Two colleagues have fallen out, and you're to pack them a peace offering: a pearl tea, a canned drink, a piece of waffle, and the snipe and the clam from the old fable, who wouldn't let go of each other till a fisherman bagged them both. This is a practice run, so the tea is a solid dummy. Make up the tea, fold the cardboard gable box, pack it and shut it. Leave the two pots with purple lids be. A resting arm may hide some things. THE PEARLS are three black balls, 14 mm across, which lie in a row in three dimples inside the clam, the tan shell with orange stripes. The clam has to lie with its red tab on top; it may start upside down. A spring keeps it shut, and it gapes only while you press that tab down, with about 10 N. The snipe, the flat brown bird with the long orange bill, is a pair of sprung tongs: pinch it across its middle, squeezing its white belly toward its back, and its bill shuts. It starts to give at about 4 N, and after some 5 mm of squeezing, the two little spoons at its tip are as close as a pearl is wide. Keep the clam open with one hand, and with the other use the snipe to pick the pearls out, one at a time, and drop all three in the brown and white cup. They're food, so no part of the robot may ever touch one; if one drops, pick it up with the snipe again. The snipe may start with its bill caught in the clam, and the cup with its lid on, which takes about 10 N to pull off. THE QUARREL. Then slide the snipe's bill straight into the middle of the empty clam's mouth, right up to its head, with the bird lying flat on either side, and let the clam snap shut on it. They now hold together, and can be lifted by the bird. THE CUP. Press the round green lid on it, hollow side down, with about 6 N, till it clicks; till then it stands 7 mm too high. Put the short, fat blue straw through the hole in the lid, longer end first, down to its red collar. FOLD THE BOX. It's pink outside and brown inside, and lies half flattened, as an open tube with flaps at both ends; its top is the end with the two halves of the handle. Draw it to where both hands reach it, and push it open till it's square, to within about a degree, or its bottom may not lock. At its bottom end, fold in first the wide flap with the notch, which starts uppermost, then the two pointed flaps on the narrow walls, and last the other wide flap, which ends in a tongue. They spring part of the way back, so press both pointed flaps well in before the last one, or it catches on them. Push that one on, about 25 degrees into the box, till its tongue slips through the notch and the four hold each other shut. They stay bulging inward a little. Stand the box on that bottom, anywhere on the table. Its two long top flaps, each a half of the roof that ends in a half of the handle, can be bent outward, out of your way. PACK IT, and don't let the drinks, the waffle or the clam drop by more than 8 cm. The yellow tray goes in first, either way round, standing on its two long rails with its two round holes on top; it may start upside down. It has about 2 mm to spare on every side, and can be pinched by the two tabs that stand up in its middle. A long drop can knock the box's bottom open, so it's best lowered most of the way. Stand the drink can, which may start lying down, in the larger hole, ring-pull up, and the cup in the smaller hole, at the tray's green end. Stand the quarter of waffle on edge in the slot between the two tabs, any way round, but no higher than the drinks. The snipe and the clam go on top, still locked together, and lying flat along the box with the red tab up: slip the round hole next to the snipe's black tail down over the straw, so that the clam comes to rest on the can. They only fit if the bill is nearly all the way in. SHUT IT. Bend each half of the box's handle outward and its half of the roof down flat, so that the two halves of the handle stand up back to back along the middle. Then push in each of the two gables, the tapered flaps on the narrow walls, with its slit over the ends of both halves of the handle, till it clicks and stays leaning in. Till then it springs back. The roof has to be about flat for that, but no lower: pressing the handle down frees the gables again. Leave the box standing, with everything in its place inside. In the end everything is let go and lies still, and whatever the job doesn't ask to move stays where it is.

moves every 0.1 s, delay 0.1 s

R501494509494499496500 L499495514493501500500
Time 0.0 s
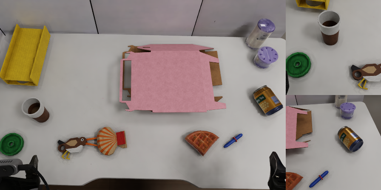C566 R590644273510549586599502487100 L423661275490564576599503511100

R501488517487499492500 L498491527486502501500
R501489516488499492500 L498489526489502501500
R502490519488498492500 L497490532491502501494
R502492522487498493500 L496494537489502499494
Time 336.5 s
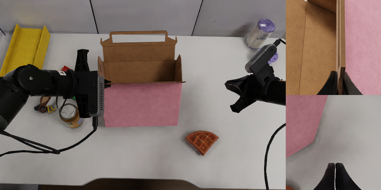C566 R565661327448571547569502573000 L479651324560571537504543410002

L502510478508501501499
L502510477508501501499
L502511475508501501499
L502512475508501501499
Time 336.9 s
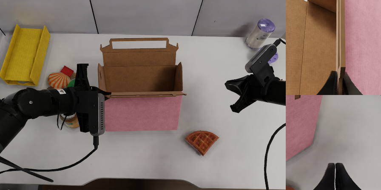C566 R565661327448571547569502573000 L480653316560567543503552415002

L502513474506501501499
L502514474504500501499
L501514475504500501499
L500515478503500501499
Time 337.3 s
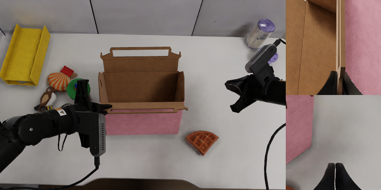C566 R565661327448571547569502573000 L481655309560564548503558419002

L499512485
L499511487503500501499
L499511488503500502499
L499511488503500502499
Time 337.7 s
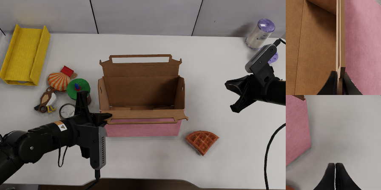C566 R565661327448571547569502573000 L481658303560562551503562421002

L499509492
L499509493502500501499
L499509493503500501499
L499510491503500502499
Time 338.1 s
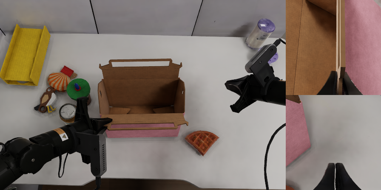C566 R565661327448571547569502573000 L481659300560560552503564423002

L499510491503500502499
L499508493
L499506496
L499505498
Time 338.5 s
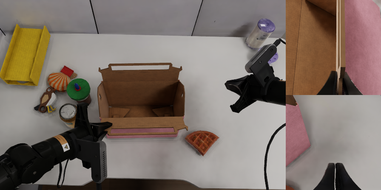C566 R565661327448571547569502573000 L481660298559559554503566425002

L499505499
L499505499
L499505499
L499505499
L499505499
L499505499
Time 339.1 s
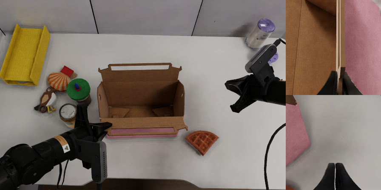C566 R565661327448571547569502573000 L481660298559559554503566425002

L499505499
L500504499
L500503499
L500502499
